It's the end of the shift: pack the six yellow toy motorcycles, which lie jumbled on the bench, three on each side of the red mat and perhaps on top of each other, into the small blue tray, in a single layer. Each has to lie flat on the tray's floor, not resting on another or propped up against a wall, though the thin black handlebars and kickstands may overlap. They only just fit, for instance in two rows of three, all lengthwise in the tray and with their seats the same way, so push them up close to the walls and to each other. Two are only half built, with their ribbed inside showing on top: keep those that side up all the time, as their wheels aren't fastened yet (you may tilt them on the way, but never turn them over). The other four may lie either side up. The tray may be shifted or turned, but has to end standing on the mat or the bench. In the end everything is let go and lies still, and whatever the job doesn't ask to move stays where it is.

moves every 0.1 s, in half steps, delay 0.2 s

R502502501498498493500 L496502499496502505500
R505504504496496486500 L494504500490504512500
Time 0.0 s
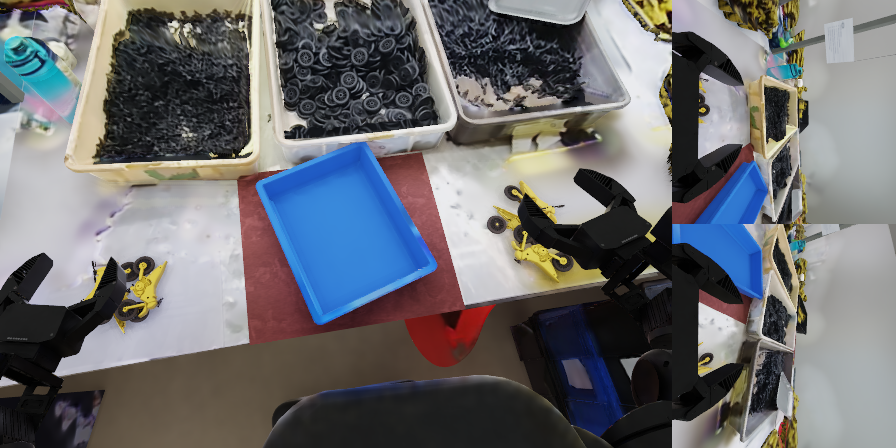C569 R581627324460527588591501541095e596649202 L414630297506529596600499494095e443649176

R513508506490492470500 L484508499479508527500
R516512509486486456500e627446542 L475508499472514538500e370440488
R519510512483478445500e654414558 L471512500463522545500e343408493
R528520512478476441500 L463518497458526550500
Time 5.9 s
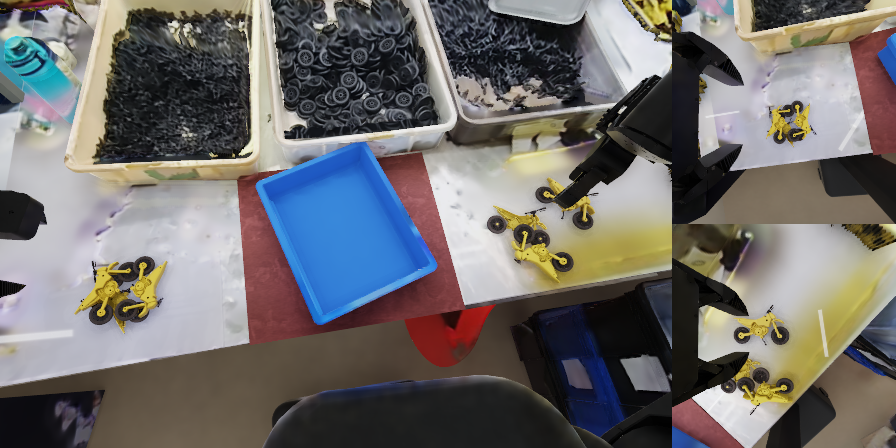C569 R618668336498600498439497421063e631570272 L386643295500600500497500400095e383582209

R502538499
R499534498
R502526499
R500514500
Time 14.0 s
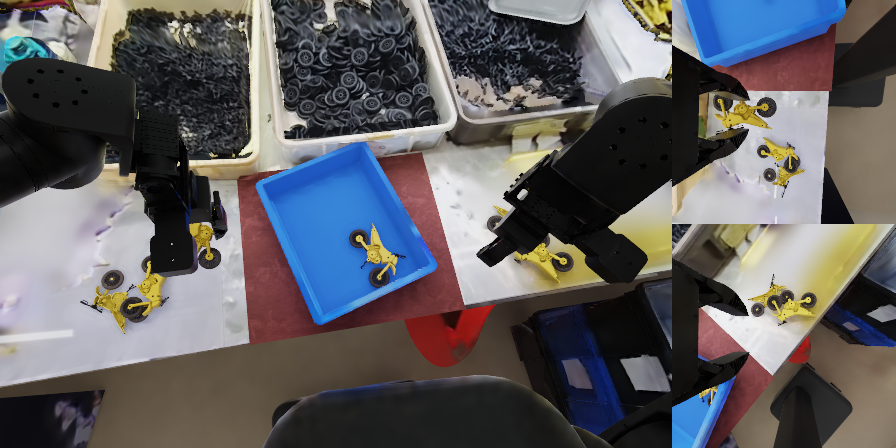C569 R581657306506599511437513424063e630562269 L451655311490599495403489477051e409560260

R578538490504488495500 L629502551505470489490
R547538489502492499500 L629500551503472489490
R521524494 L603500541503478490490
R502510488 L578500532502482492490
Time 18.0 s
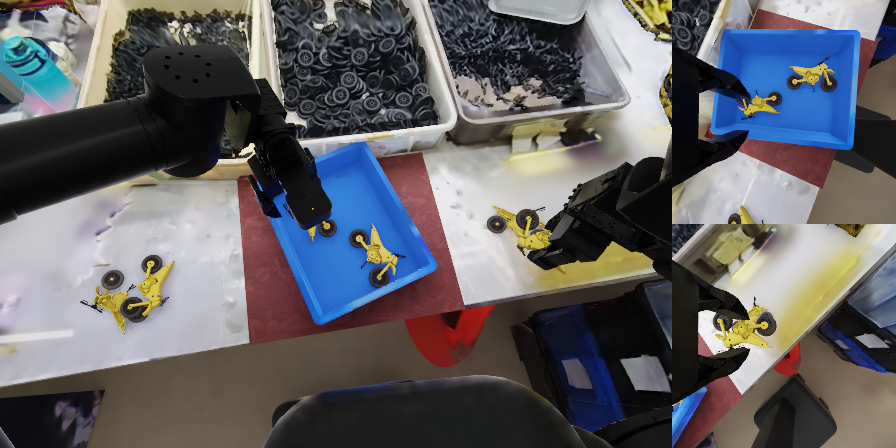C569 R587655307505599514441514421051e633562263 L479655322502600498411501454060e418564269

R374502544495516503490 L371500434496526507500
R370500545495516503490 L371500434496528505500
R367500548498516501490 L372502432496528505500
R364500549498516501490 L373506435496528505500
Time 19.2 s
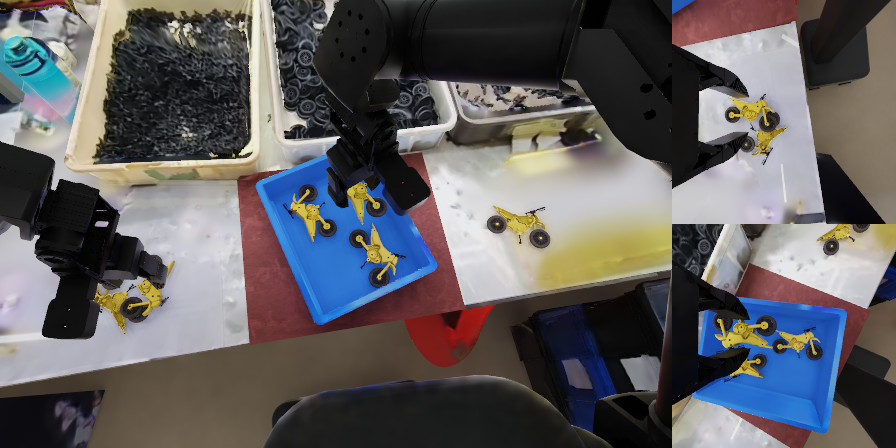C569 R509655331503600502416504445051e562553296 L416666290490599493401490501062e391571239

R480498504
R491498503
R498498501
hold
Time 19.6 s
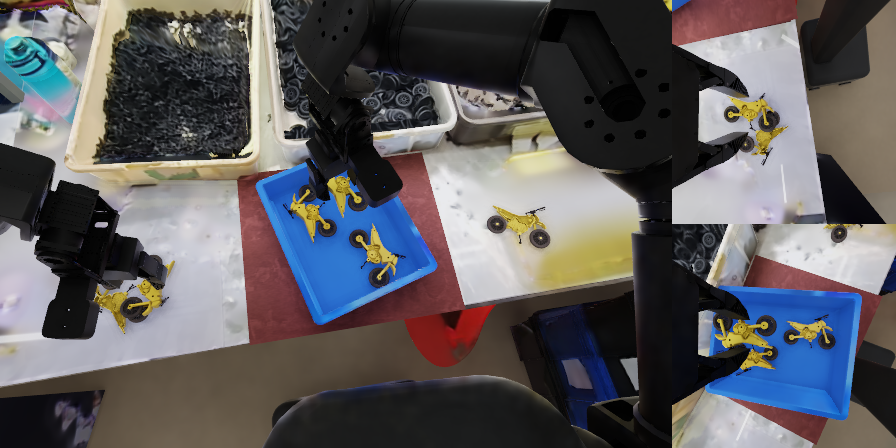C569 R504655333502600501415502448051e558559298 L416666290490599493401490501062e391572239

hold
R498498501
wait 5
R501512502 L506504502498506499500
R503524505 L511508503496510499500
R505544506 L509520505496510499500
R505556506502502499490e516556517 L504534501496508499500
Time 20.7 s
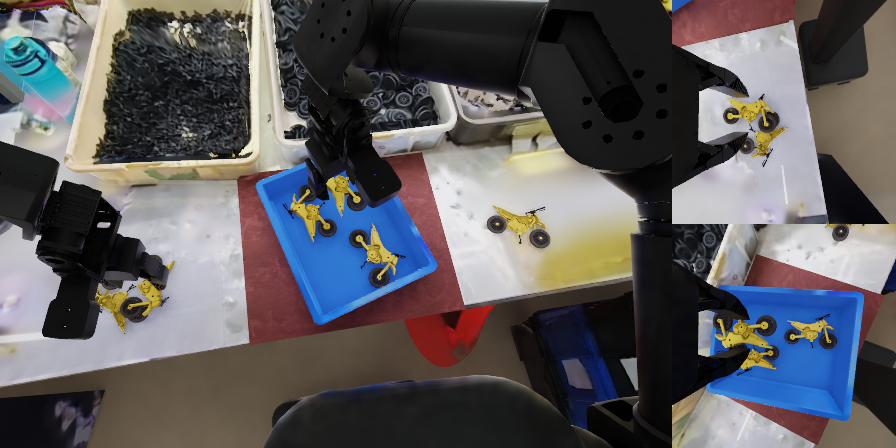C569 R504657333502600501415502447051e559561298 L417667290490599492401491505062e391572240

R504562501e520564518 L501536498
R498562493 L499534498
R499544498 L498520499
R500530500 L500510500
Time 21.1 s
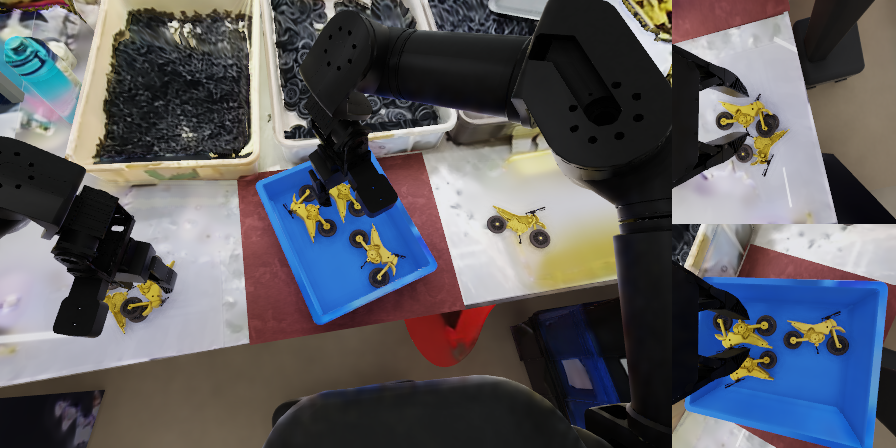C569 R505669334502600503415503448051e560569300 L418674290491599491401491509062e392574243

R487516496e499530504 L499504502500500500474
R474508488e495532503 L499502502500500500474
R461504482 L499500502500500500480
R461502482 L499500502499500502486
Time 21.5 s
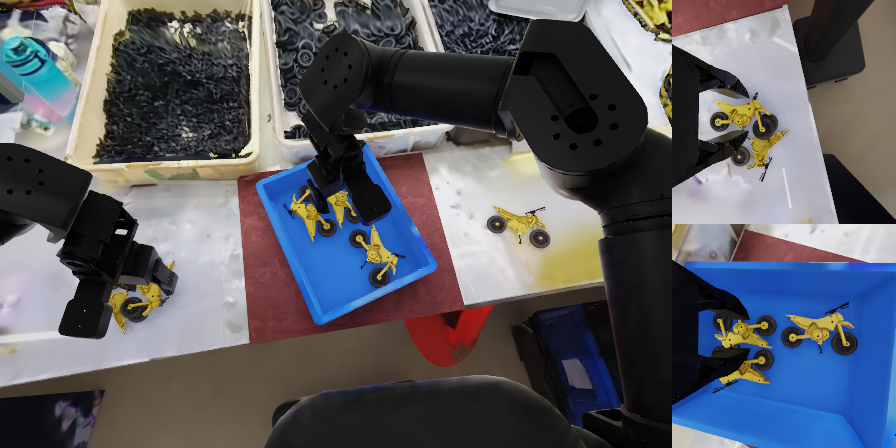C569 R503672333503600503415504448051e559574301 L418675290491599490401492509054e393575244

R472502488500500500514 L499500502499500502486
R489502497500502500505e501522502 L500500500500498500486
Re508522502
hold
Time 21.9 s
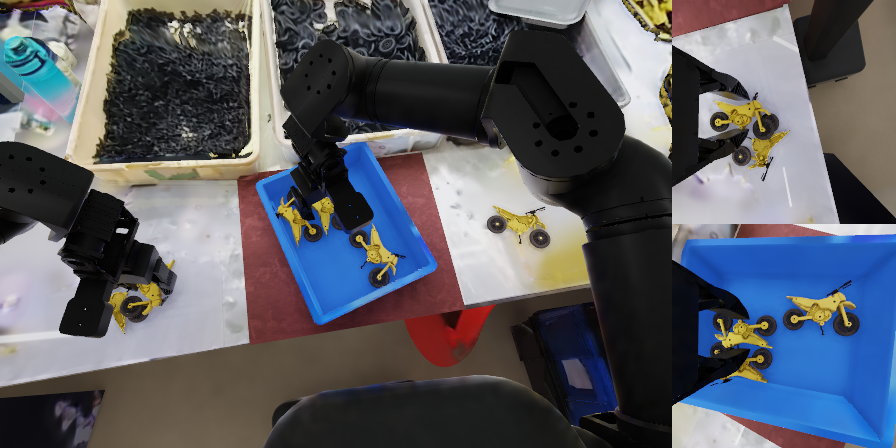C569 R496672330503600503415504448057e557576301 L418675290490599490401491509051e393575244

hold
R504502501
R504502501
R504502501
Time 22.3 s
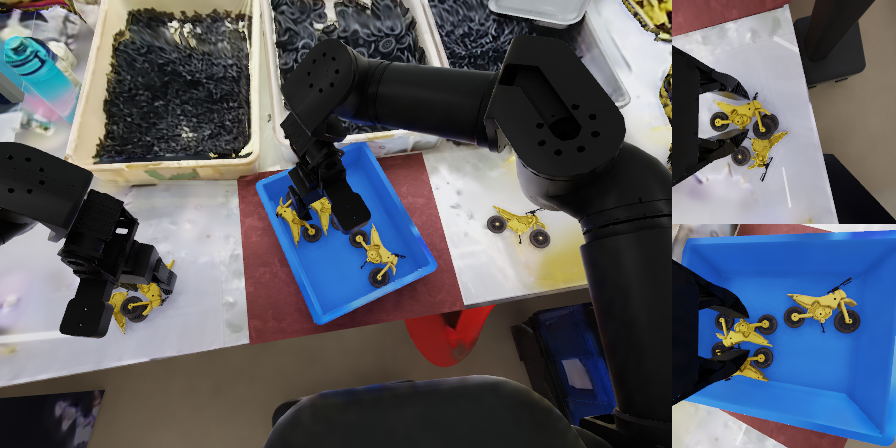C569 R496672330502600503414503448056e557578301 L418675290490599490401491509051e393575244

hold
hold
hold
hold
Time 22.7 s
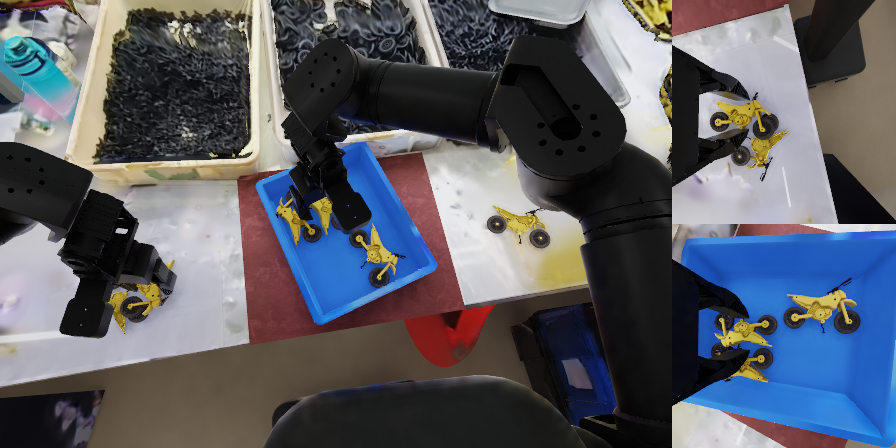C569 R496673330502600503414503449056e557578301 L417675290490599490401491509051e393575244

hold
hold
hold
R500484500 L501484502
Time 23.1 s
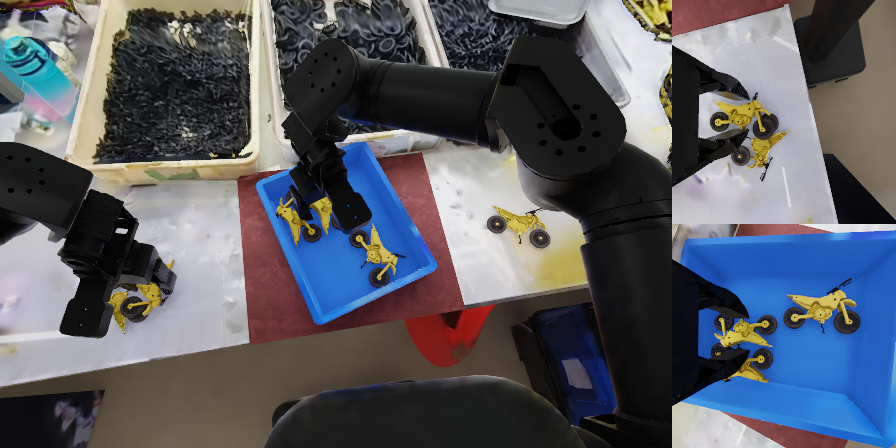C569 R496673330502600503414503449056e558578301 L417675290490599490401491509051e393574244

R500468500 L503468503
R496438501 L505438506
R494416498 L505414506
R508426502502496501500e525474501 L514420508
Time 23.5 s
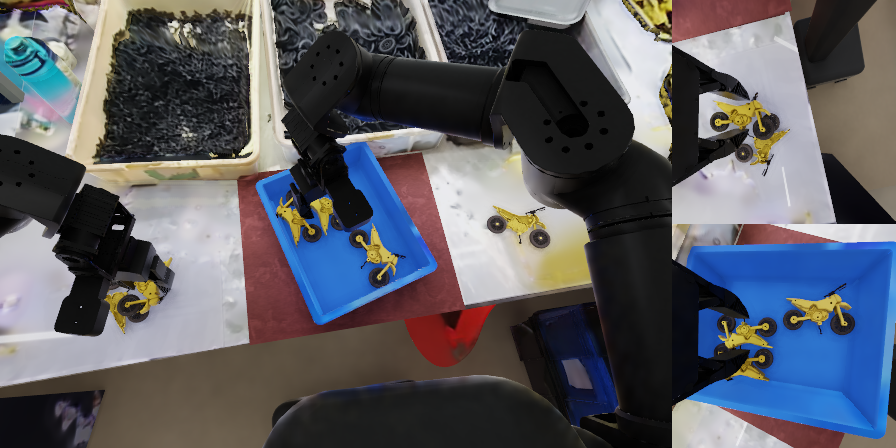C569 R497667330503600502414503449055e559576301 L418669290490599489401491508051e393572243

R522444502502492501500e532486503 L525436507504498501490
R554470493497486503511 L560462508504490499490
R582484491499480502511 L588482512505484497490
R615492493500476500509 L619496508504480499490
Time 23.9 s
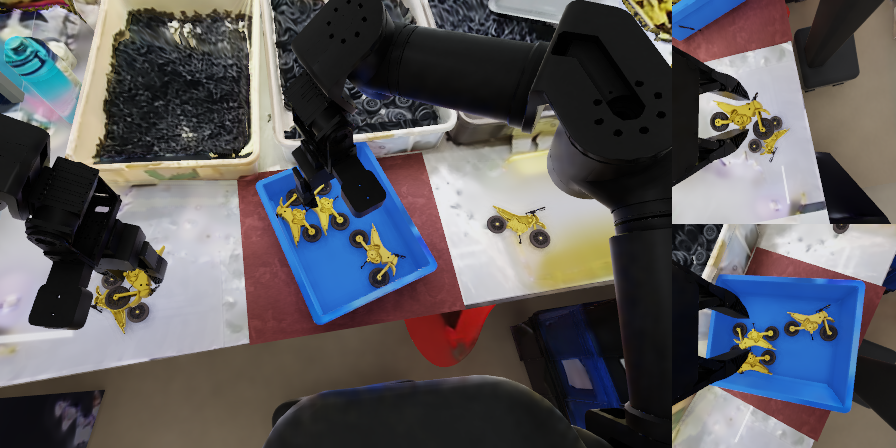C569 R503656329502600502418503443057e567571301 L425655292491599491400491503051e394565243

R628492484498470501500 L637500510504476499490
R636494486498468501500 L644500508505478497490
R634496486497468503500 L643500509505478497490
R632496483497470503500 L645500510505478497490
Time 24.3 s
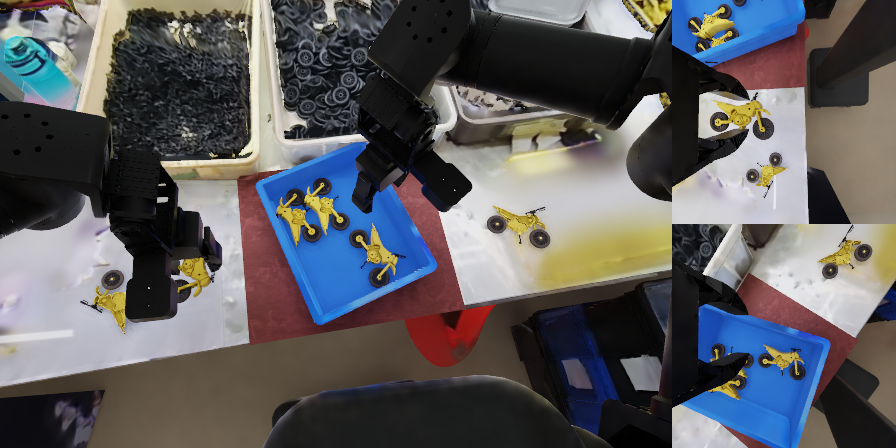C569 R531655328503600502431503428066e588571299 L451655296494600494402493484051e401561250

R632494485499470504500e605512456 L647500511506476495490
R628500484499468504500e607488442 L648500509504476495490
R638500485499466502500 L646500508504478495490
R653516483500462500500e623478401 L635502509506480495490
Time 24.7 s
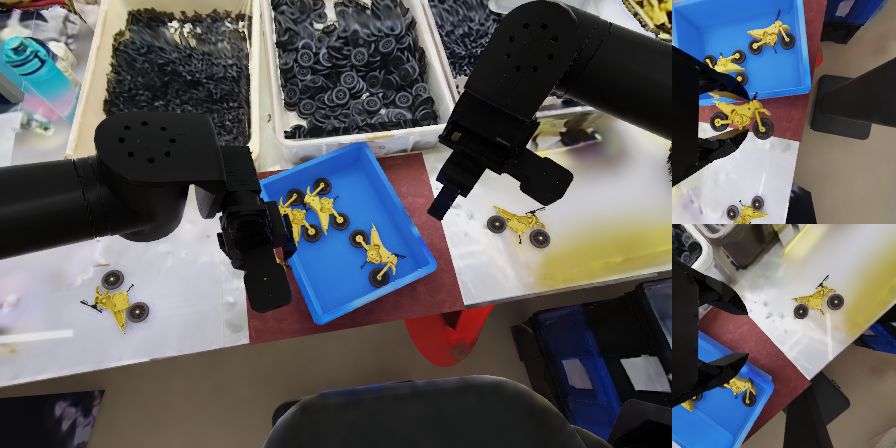C569 R558656326501600500447501415066e609574291 L481655299497600496407496463051e414558263

R671534480500460500500e630480378 L623502508503480497490
R659550472498460501500e616492378 L588500507503486497490
R642564463494460500500e598510387 L560500508503492497490
R595558462494470500500e563516423 L528500504
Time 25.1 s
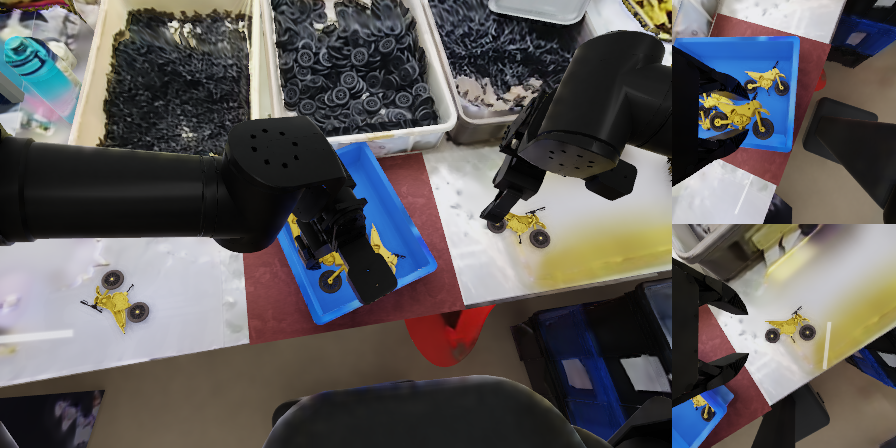C569 R578660327501600503459503409066e624572280 L503655300499600499413499451051e429558273

R547542468494484500500e531514459 L513500500
R511514491 L504500501
R498500501 L504500499e495512503
L504498499e495512503
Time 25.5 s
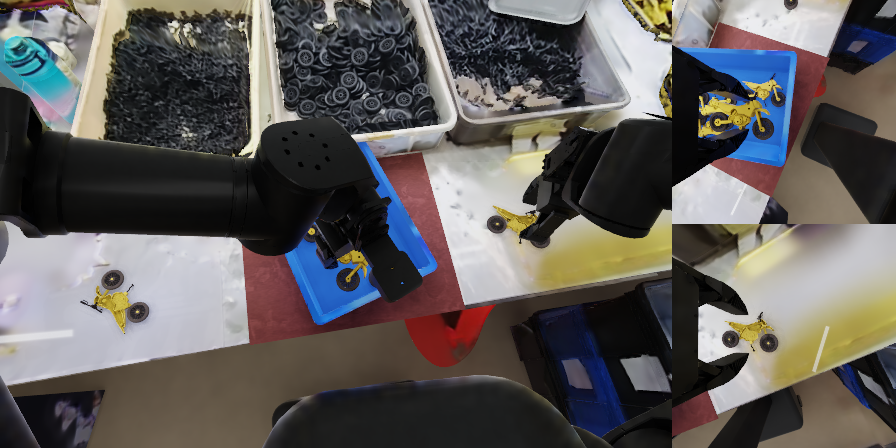C569 R595669322500600500474500403066e635574267 L508655301500600500414500449051e434559275

L504498499
hold
hold
R498510501 L499512498
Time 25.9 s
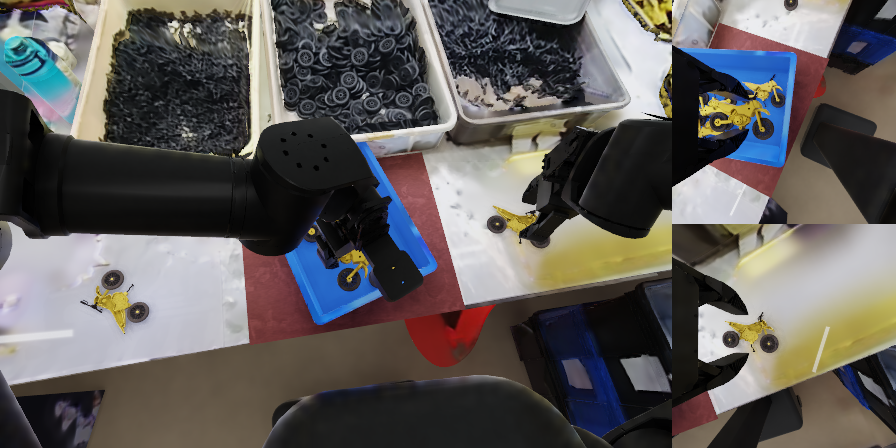C569 R595669322500600500474500403066e635574267 L509655301501600500414500449051e433560276

R499520502 L497526495
R500530500 L492548491497498503490
R500538500 L490562491
R498532499 L493568494
R498520499 L496566499e504552514
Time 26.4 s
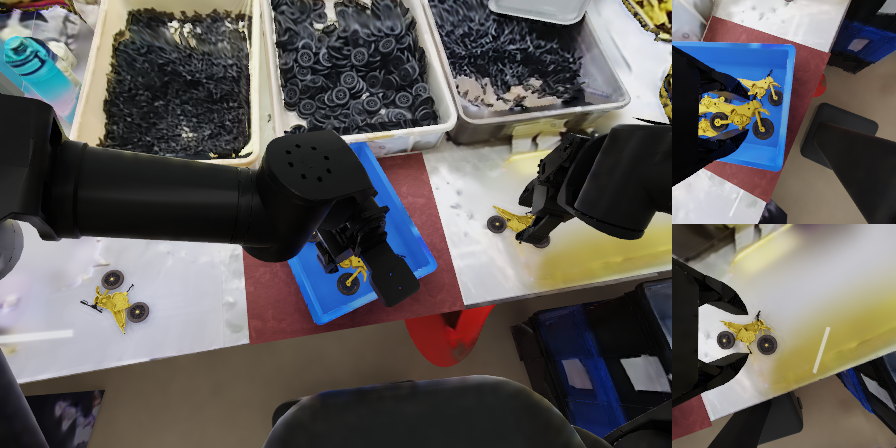C569 R595675322500600500474500403066e634576268 L508663300500600499414500449051e434564277

R498508501500498500470 L498548499e499546510
R499504502500498500470 L499532496
R499502502500498500477 L512514508
R501502498500500500486 L525508516
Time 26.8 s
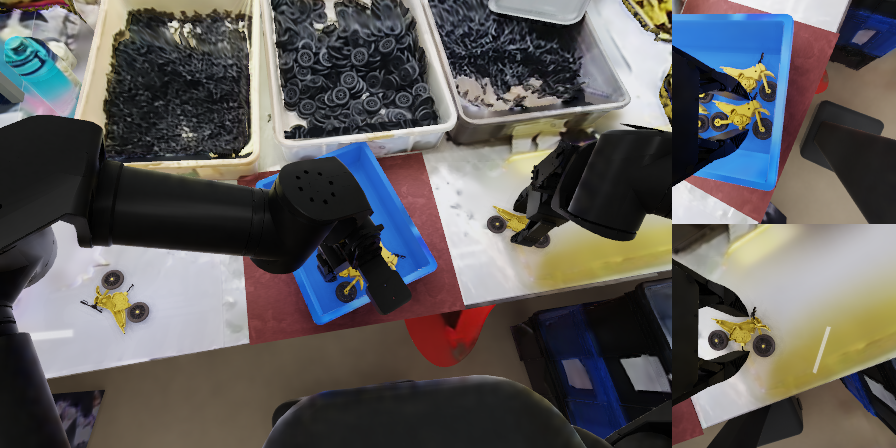C569 R594677323500600500475500403051e634576269 L508673299500600498414499449051e436571279

R501502498500500500486 L536502519
R500502500500500500486 L538500520e526532512
L528500512500500500514e512534508
L515502505500498500506
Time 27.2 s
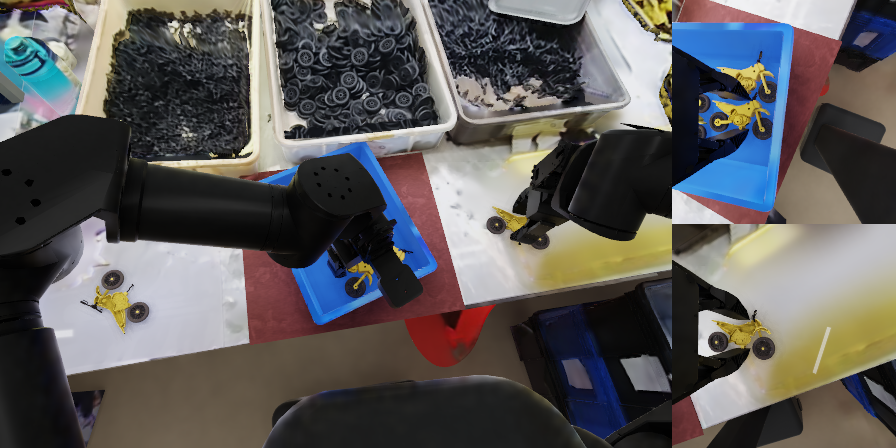C569 R594677323500600500475500403051e634576269 L514674303499600499414498449051e440574281

L505500504
hold
hold
hold
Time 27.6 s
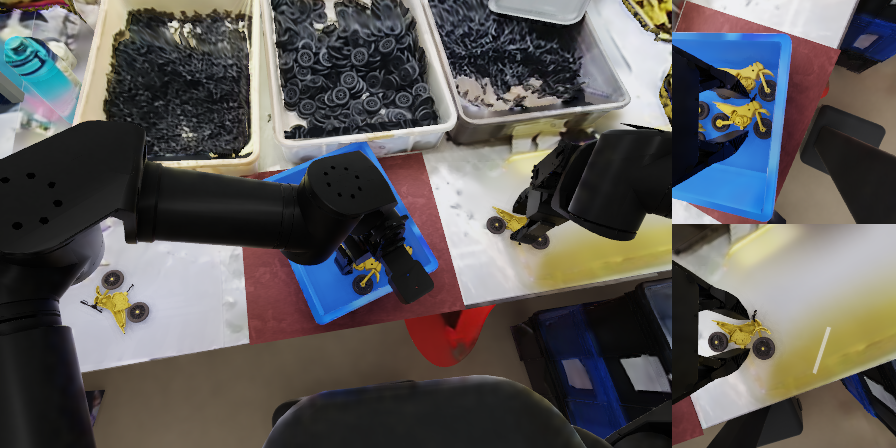C569 R594677323500600500475500403051e634576269 L516674303499600499415499448057e441576281

hold
R501484498 L502484501
R501466498 L502466501
R499430504 L501436502
R497404503 L499418502e478472491
R484410504504502501490 L489426501e468478488
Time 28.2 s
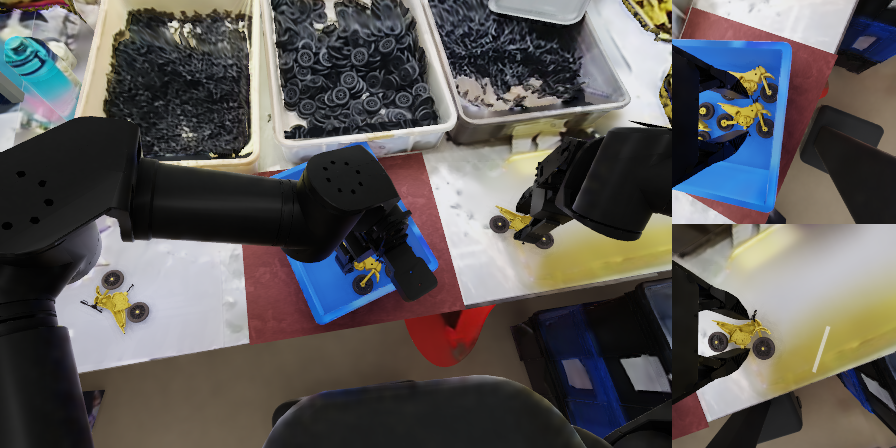C569 R595671321500600499475499403051e635575268 L516668303498600498415498448057e439574281

R473428500502504501490 L478446496501498498500
R439456488499512502490 L443470489501494498510
R409478483501518502490 L413484484501492498510
R385490474499522504490e436480573 L382496477500490500508
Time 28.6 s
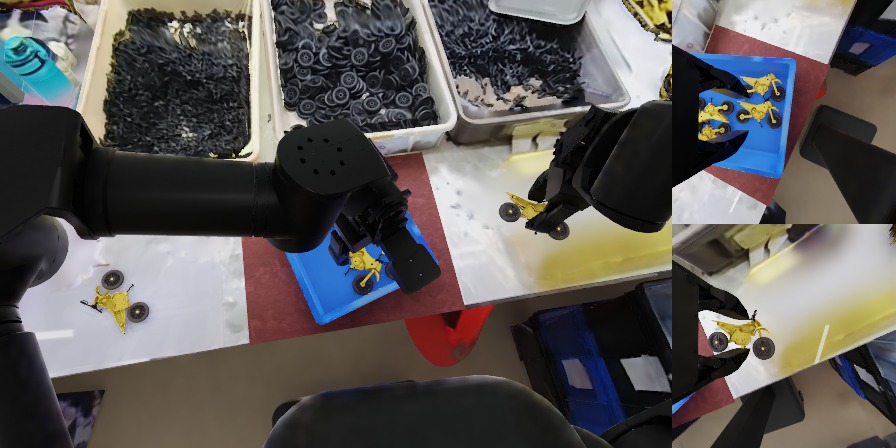C569 R589656320499600499469499405051e633570269 L510656303500600499416499446058e430570276

R367494471498528506490e423470577 L366500473500490500500
R350494465499534504490e409458575 L359502470499488502500
R329492459497540503490e397448573 L359500470499488502500
R315490455497544503490e385442570 L361500471500488500500
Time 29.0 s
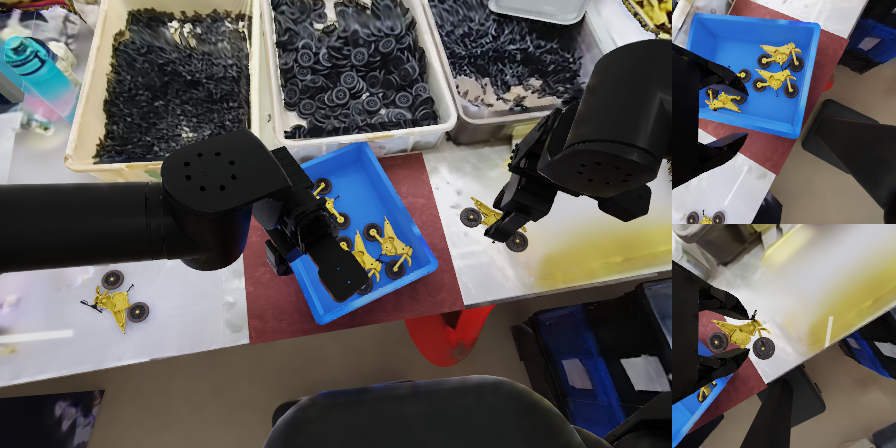C569 R568656314496600498456497410051e622566280 L483655298500600499421499439066e410568262

R311490456496548501490e379444562 L361502471500488500500
R319494456494550498490e376452553 L361502469500488500500
R335498459494544498490e383464542 L361500471500488500500
R362502465498532499490 L362502471501486498500
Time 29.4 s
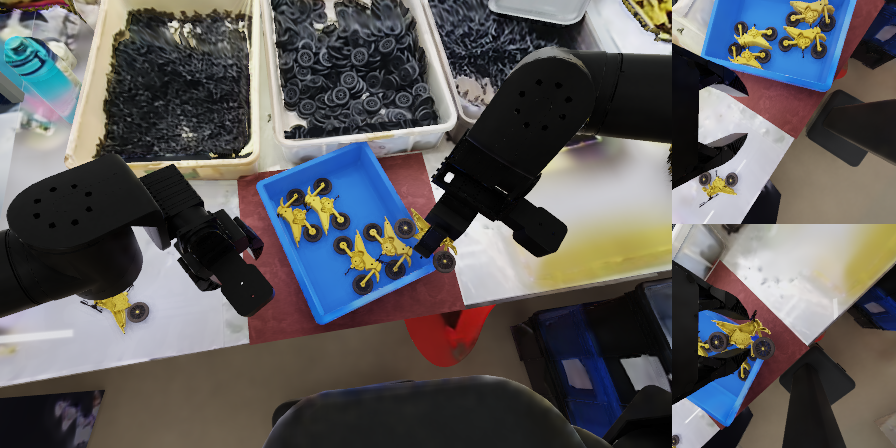C569 R538655306491600497437492423051e607560289 L457655293499600499425499434066e393571242

R374504468498528501490 L361504475501484498500
R398510470496522501490 L361522475500486500500
R421514478498516501490 L361538477500486500500
R453510488499508502490 L382550477499488498500
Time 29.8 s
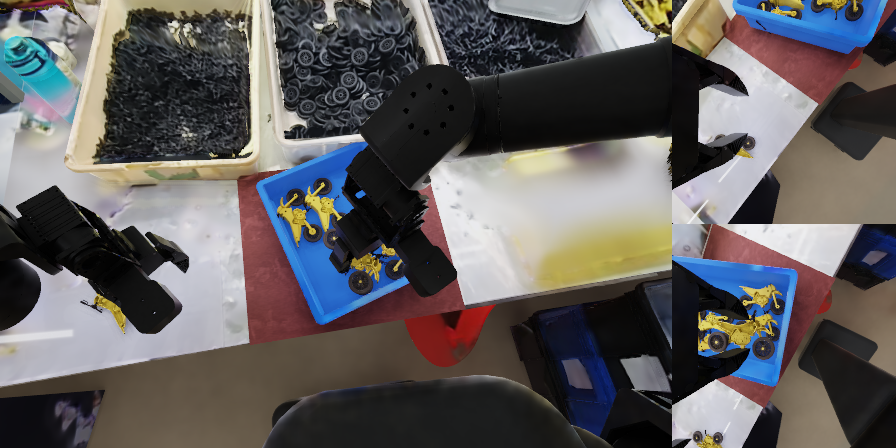C569 R507656298490599496419489443051e585556296 L425657287499600500431500427066e384580216

R478506491 L401556481501488498500
R492502498 L438548484500492500500
L468536488
L489518495
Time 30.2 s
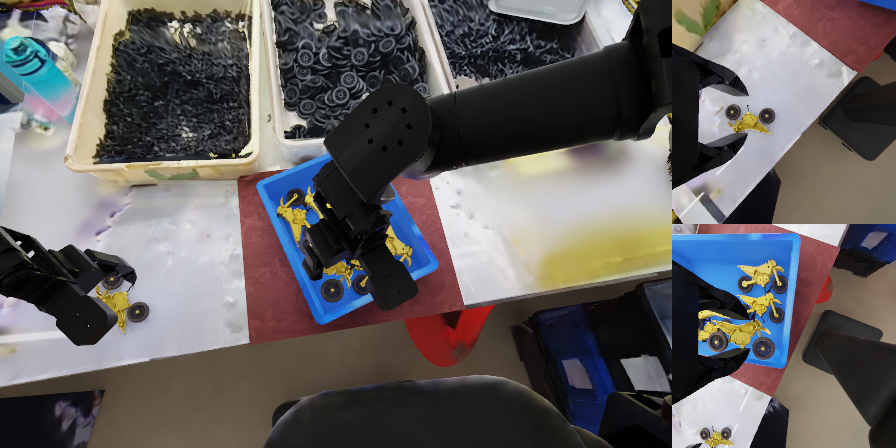C569 R501657296489599496417488446051e579557298 L404667284500600501437501422066e383586206

L495506496
L501502498
hold
hold
